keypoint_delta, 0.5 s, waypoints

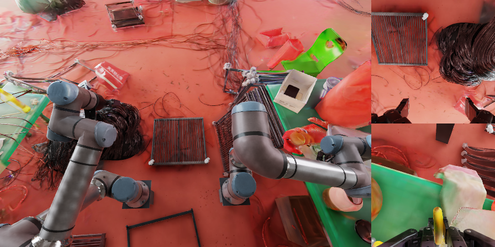R 682 854 222, 0 100 -1, -36 1 93, 17. L -402 638 482, -1 87 49, -100 1 -4, 88. Camera 1355, -2 86 50, 100 3 0

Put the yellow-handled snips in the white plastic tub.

R428469518496500515507500484
